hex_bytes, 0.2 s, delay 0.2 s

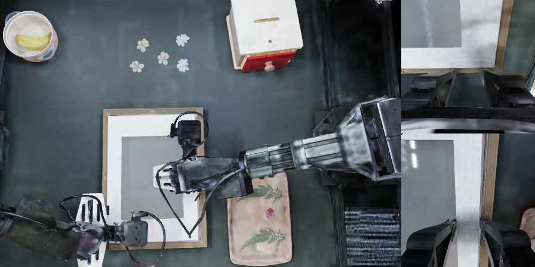R 7 765 8, 1 100 1, 100 -1 3, 30. L -191 772 -99, 1 100 -1, 2 -1 -100, 37. Camera 810, 4 99 14, 100 -4 0

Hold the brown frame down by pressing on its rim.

8007FE804800800800B048008007FE800800800696
